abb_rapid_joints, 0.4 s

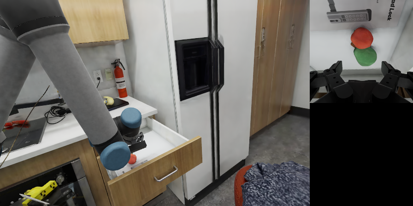R joints -196 -52 130 -168 -52 92, 510 153 -56, 19 59 -78, -95 30 0, 76. Camera 190 -455 378, 63 71 -32, 71 -69 -13
MoveAbsJ [-196.0,-52.3,129.8,-168.5,-51.7,91.9], vmax, fine, tool0;
g_MoveTo 75.6;

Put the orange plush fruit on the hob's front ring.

MoveAbsJ [-196.8,-50.0,129.6,-169.9,-51.2,90.8], vmax, fine, tool0;
g_MoveTo 75.2;
